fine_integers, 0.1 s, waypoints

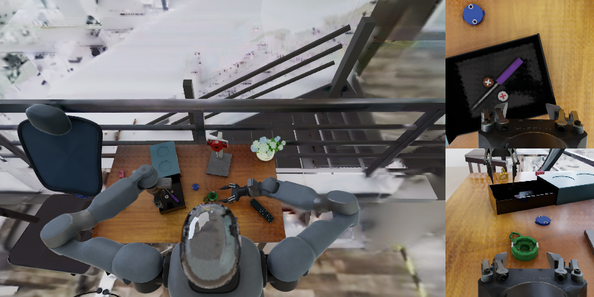R 413 -6 32, 8 86 -50, 100 -9 0, 66. L 372 298 56, 0 -1 -100, -100 1 0, 65. Camera -94 -32 1268, 55 1 -84, -1 -100 -1
41302,-581,3233,-16695,-15256,-9642,6554,37157,29796,5636,22102,-22250,34,6509

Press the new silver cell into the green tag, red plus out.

41243,-477,3297,-16724,-15201,-9673,6574,37513,29850,6145,21382,-22942,-5,2948
